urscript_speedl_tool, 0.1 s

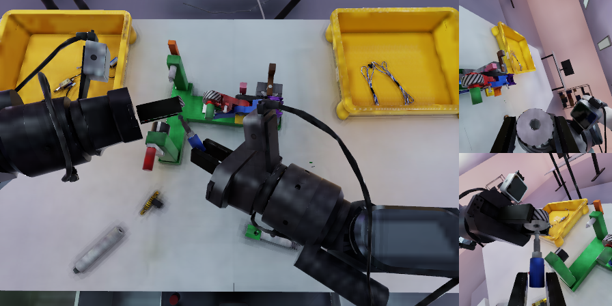R -42 360 112, -84 19 52, 53 53 66, 16. L -82 331 169, 91 21 36, 33 -89 -32, 36. Camera 602, 0 96 29, 100 0 0

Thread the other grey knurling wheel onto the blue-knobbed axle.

speedl(in_tool([0.000, 0.000, 0.000, 0.00, 0.00, 0.00]), a=5) # right
rq_move(255) # right
speedl(in_tool([-0.008, -0.001, 0.002, 0.00, 0.00, 0.00]), a=5) # left
rq_move(69) # left
